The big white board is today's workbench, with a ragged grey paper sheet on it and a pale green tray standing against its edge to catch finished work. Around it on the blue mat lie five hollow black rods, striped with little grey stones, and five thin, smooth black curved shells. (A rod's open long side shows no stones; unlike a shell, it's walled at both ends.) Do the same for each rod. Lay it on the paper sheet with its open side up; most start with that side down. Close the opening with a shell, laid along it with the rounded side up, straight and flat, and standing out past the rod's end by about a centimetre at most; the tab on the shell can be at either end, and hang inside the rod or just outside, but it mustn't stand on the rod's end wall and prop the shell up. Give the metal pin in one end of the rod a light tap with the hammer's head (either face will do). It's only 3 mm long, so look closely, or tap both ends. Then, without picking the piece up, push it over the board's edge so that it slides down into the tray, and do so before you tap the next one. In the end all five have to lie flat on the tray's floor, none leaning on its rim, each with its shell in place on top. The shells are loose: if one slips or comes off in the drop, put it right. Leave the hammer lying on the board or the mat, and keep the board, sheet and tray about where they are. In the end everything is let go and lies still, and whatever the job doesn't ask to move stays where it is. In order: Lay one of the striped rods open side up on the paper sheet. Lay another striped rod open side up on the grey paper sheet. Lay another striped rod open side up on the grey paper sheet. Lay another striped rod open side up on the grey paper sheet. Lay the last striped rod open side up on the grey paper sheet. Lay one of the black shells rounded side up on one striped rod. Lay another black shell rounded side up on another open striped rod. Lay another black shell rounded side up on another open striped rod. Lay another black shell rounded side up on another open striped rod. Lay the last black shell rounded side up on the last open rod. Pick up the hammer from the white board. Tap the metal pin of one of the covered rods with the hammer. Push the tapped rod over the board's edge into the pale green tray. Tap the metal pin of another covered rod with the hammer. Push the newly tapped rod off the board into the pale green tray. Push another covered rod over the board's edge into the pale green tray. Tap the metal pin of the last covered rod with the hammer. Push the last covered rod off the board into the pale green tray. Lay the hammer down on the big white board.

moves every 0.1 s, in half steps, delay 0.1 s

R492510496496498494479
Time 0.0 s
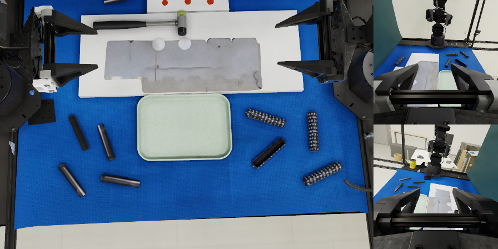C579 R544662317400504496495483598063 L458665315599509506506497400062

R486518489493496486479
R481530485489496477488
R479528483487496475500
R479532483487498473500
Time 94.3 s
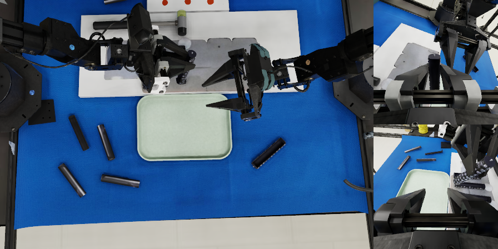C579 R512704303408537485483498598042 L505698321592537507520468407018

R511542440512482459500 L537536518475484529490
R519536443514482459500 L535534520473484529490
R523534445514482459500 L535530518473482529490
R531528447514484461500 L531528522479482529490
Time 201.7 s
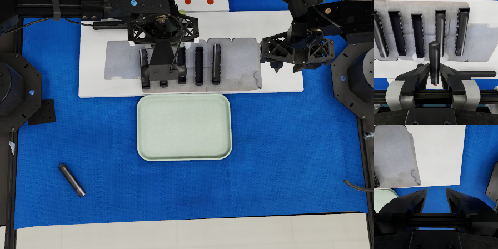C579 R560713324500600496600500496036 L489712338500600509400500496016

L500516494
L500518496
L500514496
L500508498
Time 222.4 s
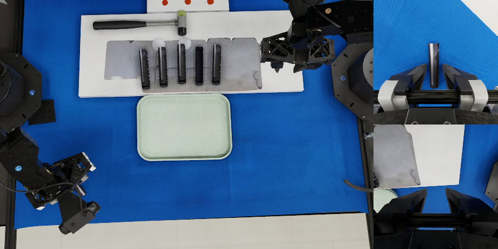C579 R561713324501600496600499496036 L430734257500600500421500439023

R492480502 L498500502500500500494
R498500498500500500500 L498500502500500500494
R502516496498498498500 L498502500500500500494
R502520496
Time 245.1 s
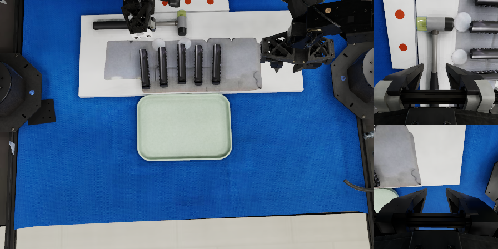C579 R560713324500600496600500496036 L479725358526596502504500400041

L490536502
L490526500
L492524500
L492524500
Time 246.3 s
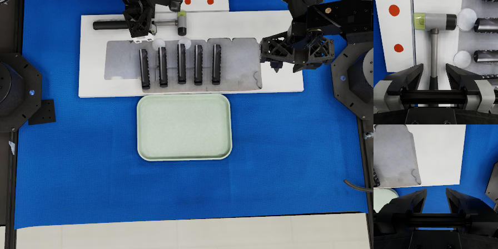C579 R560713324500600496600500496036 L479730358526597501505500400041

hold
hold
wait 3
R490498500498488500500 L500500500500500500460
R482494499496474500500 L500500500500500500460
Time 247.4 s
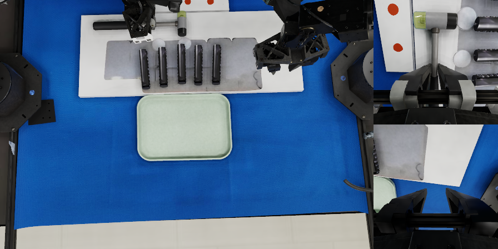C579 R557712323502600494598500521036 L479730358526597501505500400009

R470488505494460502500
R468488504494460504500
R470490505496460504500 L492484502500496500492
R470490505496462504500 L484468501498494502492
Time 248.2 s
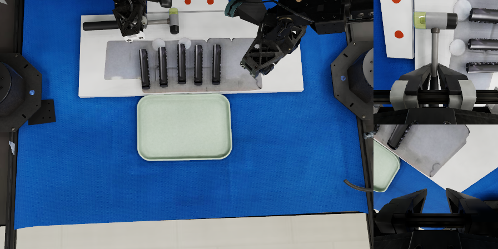C579 R548709324503599489573505569036 L472724356525597501510498401009

R470488505494462506500 L445490485498482500492
R470488505494462506500 L445496487498482500492
R468488504494460508500 L451504488498484498492
R468490506494460508500 L455508486498486498492
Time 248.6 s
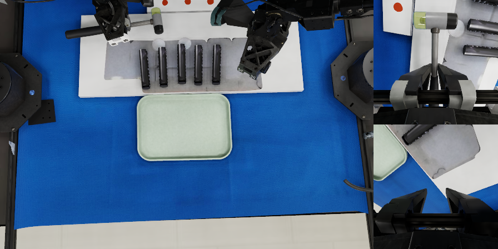C579 R543708324504599487552509585036 L462722353524597502520497402009

R468490504494460508500 L461514486498486500492
R468490504494460510500 L465518488498488500492
R468488506494460510500 L470522491498492500492
R470488507494460510500 L474524495
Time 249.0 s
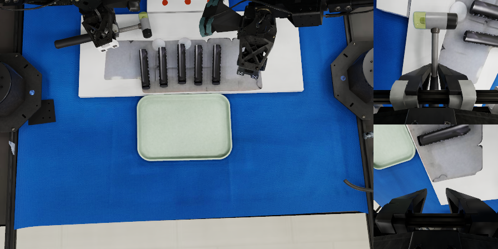C579 R539708325505599484526514595036 L455724350525597503526496403009

R468490504494462510500 L480528495500498502492
R468488504494462510500 L484536495500500504492
R468488506494462510500 L490534494
R470488507493460512500 L494530492498504504492
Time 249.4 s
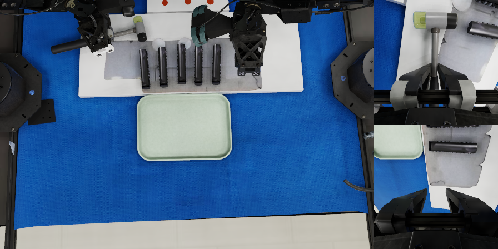C579 R534707325505598482500518598036 L452728349525597503527496404009

R470490507491460512500 L498520494
R470490505491462512500 L500514494
R468490506491462512500 L504506498498498502492
R470490507493462512500 L506500498500498500492
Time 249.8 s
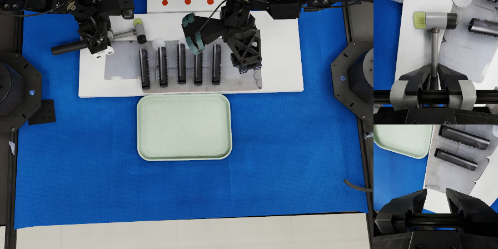C579 R530707326505598479472521594036 L452729348525597503526496404009

R470490507493460512500 L506500498
R470490507491460512500 L504500498
R472492507491462512500 L504500500
R470490507491462514500 L504502500
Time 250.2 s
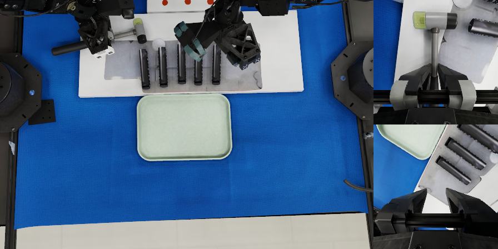C579 R526707327505597477448522582036 L452729348525597503527496404009

R470488507493462516500 L504502500
R470490507493462516500 L504502500
R472490505491462514500 L504502500
R470490507491462514500 L504502500
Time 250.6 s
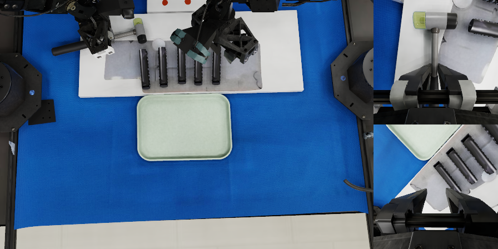C579 R522707327505597475427521565036 L452729348525597503527496404009

R472492507491462516500 L504502500
R472492507491460516500
R472492507491462516500
R472492507491462516500 L504500500
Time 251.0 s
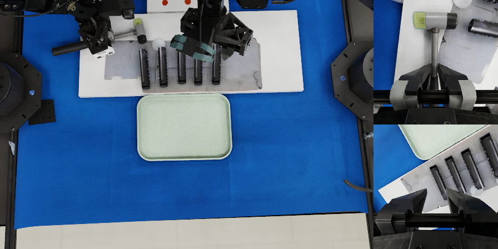C579 R517708328505596472411517542036 L452729348525597503527496404009

R472492507493462518500 L504500500
R472492507493462518500
R474494507491464516500
R474494505491462516500
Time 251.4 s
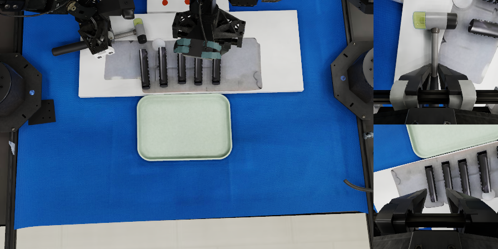C579 R514709329505595470402510517036 L452729348525597503527496404009

R476498505491464518500
R478496507493470516500
R482494505493482512500
R484494503496490510500
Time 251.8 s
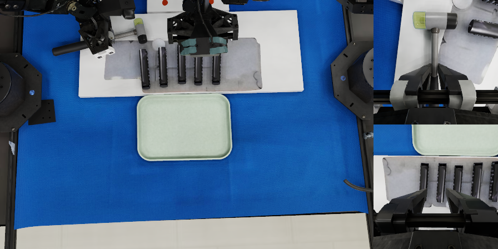C579 R510711330505594467400503495036 L452729348525597503527496404009

R486496503498492510500
R486494503498494508500
R490492504498498506500
R492488502
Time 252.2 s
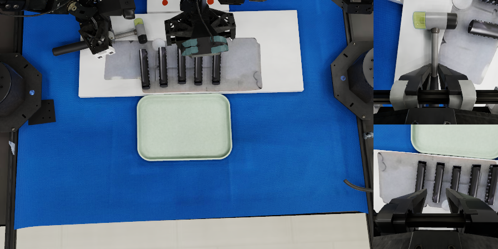C579 R509712330504594467401501489036 L453729348525597503527496404009

R496490500
R502494498498502502500
R500494498
R502492496
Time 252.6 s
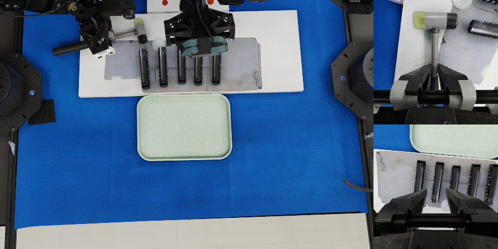C579 R509712330504594467401500489036 L453729348525597503527496404009

R502492496
R502492498
R500490498
R500490498
R500490498
R500490498
R500490498
R500490498
R500490498
R500490498
R498490500
R500492498
R500490500
R500490498
R500490498
R500490498
R500490498
R500490498
R500490498
R500490498
R498490500
R500490500
R500490498
R500492500
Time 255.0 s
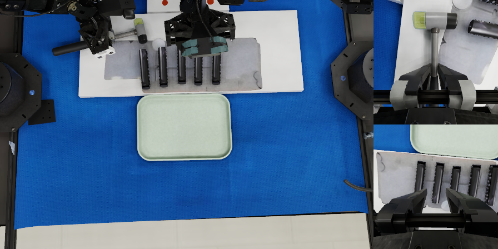C579 R509713330504594466401500489036 L453729348525597503527496404009

R500492500498500500470 L504496494502514500492
R500490500498500502470 L511492486506528500492
R498492502498500502483 L513492481508540500492
R498492500 L513494481508544500492
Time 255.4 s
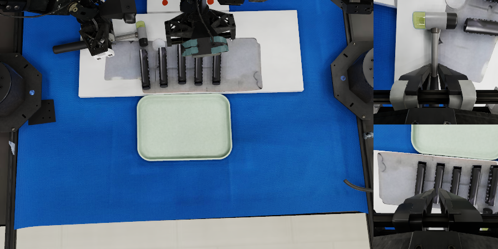C579 R509712330505594466401501489006 L453729347525597503520498402009

R498492502 L508494492506528498492
R498492502 L502496498504512498492
R480490505500500506500 L497494512500490498492
R462490508500502508500 L493492520496474498492
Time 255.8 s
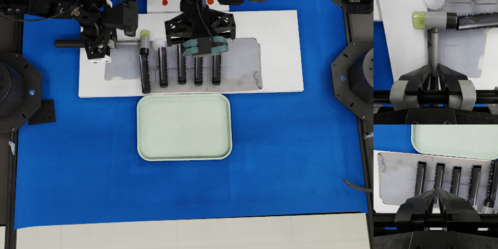C579 R509712330504594466401501489003 L455729345525597502502501400009

R443490509497502512500 L488476535494470498492
R433488511497500514500 L488460549496474498492
R429486513497500514500 L468456546500488500492
R431486513497500514500 L448458538502502500492
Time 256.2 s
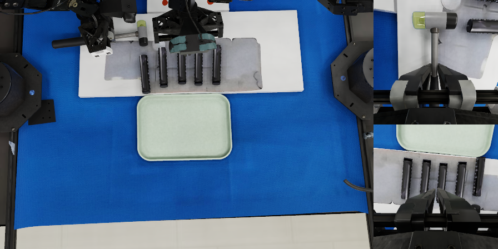C579 R502712331500594465401496489003 L454727348524597501514498401009

R433486513497500514500 L437466529502506500492
R437488513497502514500 L427476522500504502492
R441488513497500514500 L425486514
R445488511497500514500 L426492506
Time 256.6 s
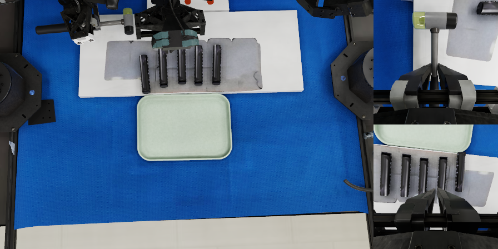C579 R489712333493593464401489489003 L444721354524597502511499401009

R447490509497500514500 L430498501
R452488508499500514500 L432500497
R454490508499500514500 L438502493498498500492
R454490508499502514500 L440502491
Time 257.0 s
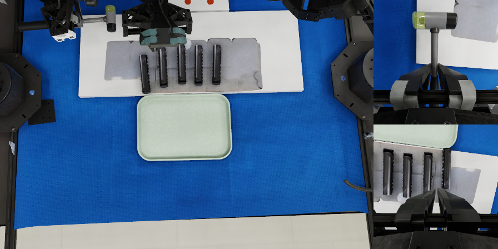C579 R481712334488592464402483489003 L433719355524597502510500401009

R458492508499502514500 L446504489
R462494506499500512500 L451506488
R470496505498500510500 L455506488
R476496505498500510500 L459506486496498500492
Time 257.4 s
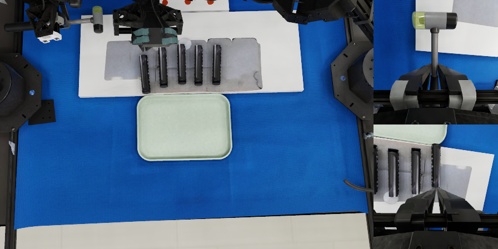C579 R475714335483591463403478489003 L426719354524597503510500401009

R486502503498500506500 L463508484
R492502504 L469508486
R496502506 L475508487
R496496504 L477508487
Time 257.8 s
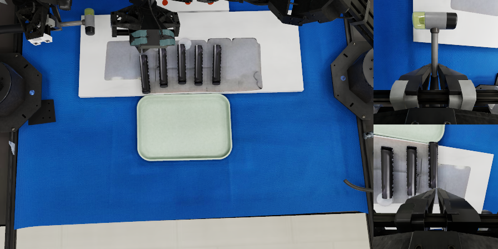C579 R474716335482591463403476489003 L421719353525597502510500400009

R498494504 L477508487
R498490500500502500500 L483508489
R500492498 L486506491
R498490500 L494502496
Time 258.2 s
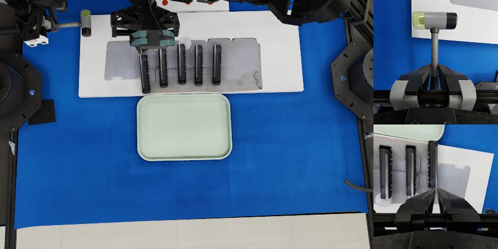C579 R473717335482591463403476489003 L419720352525597502510500400009

R496488498 L498500500500500498492
R496490502
R496488500 L496502500
R496488500 L494502498
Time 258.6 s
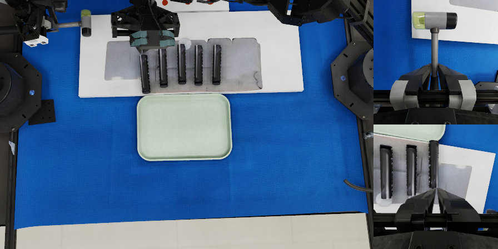C579 R474718335482591463403477489003 L419719352525597503509500400009

R496486500 L494502498
R496486500 L494504496
R496486500 L492506496
R496486500 L494504498
R496486500 L494504496
R496486500 L494504496
R496486500 L494504496
R496486500 L494504496
R496486498 L494504496
R496486500 L494504496
R496486500 L494504496
R496486502 L494504498
R496486500 L494504496
R496486500 L496502498
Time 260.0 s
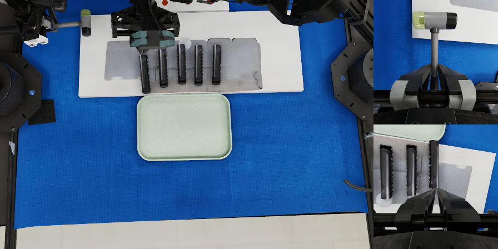C579 R474718335482591463403477489003 L419719352526597503510500400009

R496486500 L496502498
R496486500 L496502498
R496486500
R496486500 L498502498
R494486500 L498502496
R496488500
R496488500
R496488500
R496488500
R496488500
R496488500
R496488500
R498490500
R498492498
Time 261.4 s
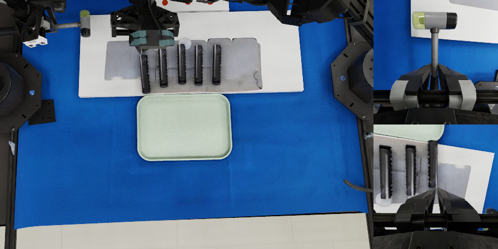C579 R473717335482591463403476490003 L419720352526597502510500400009

R500492502
R495504512
R491514526500500504500
R497538530500502502500
R505556530498502498500
R506542498
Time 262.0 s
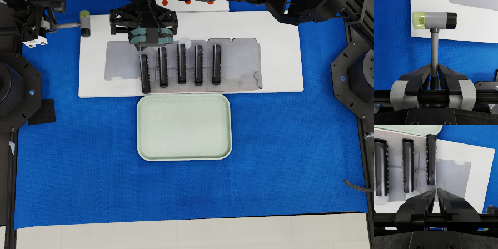C579 R472720338480591463404475490003 L419720352526597502510500400009

R506526464498500498500
R505512442
R503500428
R503490432
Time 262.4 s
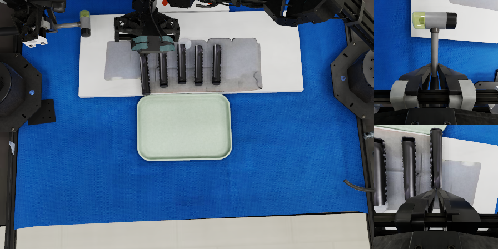C579 R473726335482591463403477492003 L419720352526597502510500400009

R505486442
R504486450
R506488456
R504486458 L518500509498498502492
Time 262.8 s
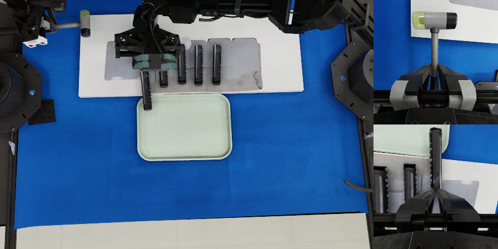C579 R474726325482591463403477491003 L419720352526597502510500400009

R504488456 L535498516
R506488456 L561494523500496502492
R506488460502498502500 L579490528502494500492
R503486472 L563490523
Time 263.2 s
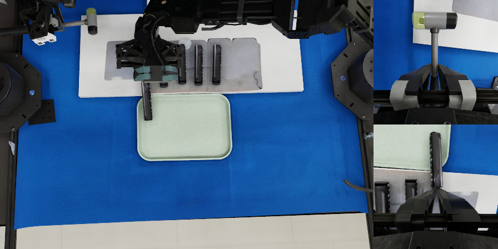C579 R475726320482591463403477491003 L423720353524597501514497401009

R503486472 L565490517504500500492
R505488470 L573492518504496500492
R506486464 L586492512504498498492
R504486462 L588492508504498496492
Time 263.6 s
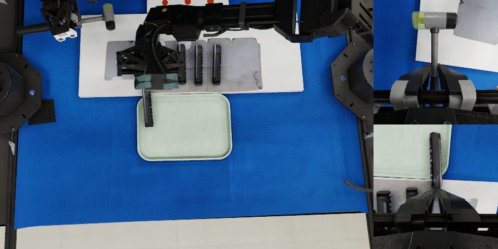C579 R475726315482591463403477491003 L435720355523597501519497402009

R506488464 L582496504
R505488470 L578496502502498496492
R503486476 L574500498
R503486478 L570500497504500496492
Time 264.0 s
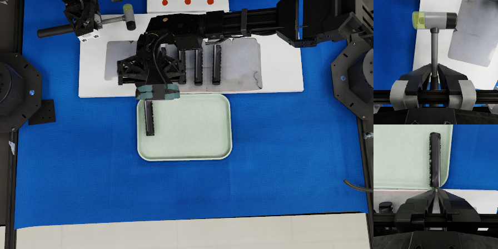C579 R476726310482591463403477491003 L447721355523597501521496402009

R505490484 L564500495504500494492
R504490490 L562502493504500494492
R500472502 L556504495504500494492
R496454510502500504500 L552504493504502494492
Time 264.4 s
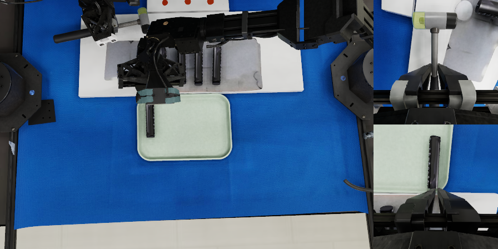C579 R476726308482591463403477490003 L456724353523597501523495403009

R496448502514502503500 L546506492504502494492
R495446488524502501500 L542506492502502494492
R497450478532502502500 L536506496504504494492
R497452472534502504500 L530504497504502494492
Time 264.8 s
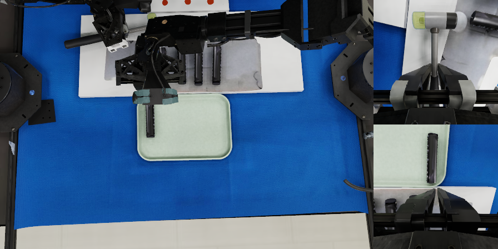C579 R476721309483594472403479491003 L462727351524597501523495403009

R495460480526502505500 L524498501504502496492
R494466490518502507500 L516500499
R492468498514502507500 L512502499502506498492
R492468502512502507500 L506504496502506498492
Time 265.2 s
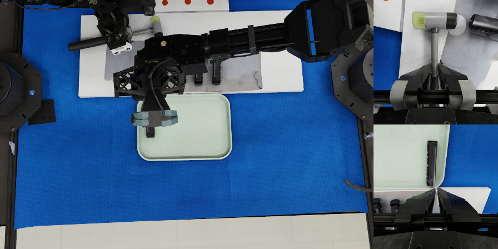C579 R476717305482597485402481490003 L463729350524597501523495403009

R494472498510500506500 L504502494502506498492
R496478494506498504500 L506500496
R496478494 L504500496
R496486496 L506498496
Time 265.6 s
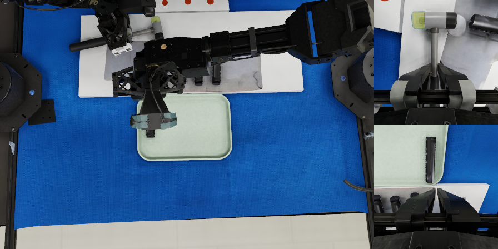C579 R476716306481598490402480490003 L463730350524597501522495403009

R498492496 L508496498
R500498498500498502500 L508494500
R502502496 L510494502504502496492
L510494500
